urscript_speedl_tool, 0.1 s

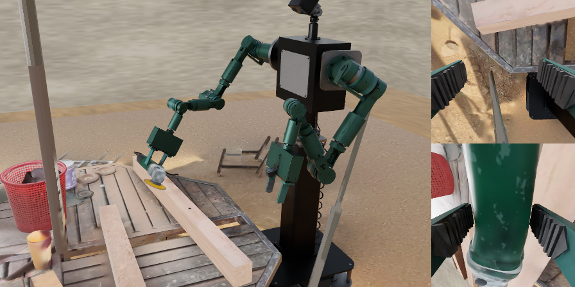R -291 766 1815, -46 83 -32, 69 56 45, 62. L 204 658 1299, -22 97 -9, -32 2 95, 80. Camera 929, 0 34 94, 100 0 0

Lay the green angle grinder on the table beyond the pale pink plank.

speedl(in_tool([0.181, -0.091, 0.117, 0.30, 0.05, -0.12]), a=5) # right
rq_move(187) # right
speedl(in_tool([0.000, 0.000, 0.000, 0.00, 0.00, 0.00]), a=5) # left
rq_move(0) # left
